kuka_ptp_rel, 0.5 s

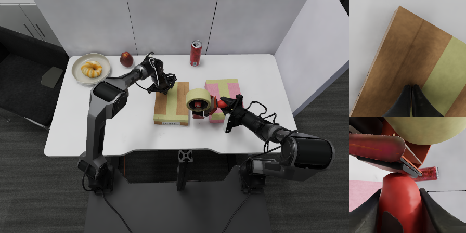R joints -4 74 -10 -55 -50 -48, 270 -195 168, 75 56 -34, 44 -4 90, 33. L joints -32 123 -94 -6 55 -51, 391 54 73, 8 -18 -98, 41 -89 19, 0. Camera -187 14 934, 46 -1 -89, 0 -100 1

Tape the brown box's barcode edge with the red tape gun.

R: PTP_REL {A1 20.74, A2 4.52, A3 3.23, A4 23.52, A5 -7.14, A6 -21.75}
R: GRIP(0.0)
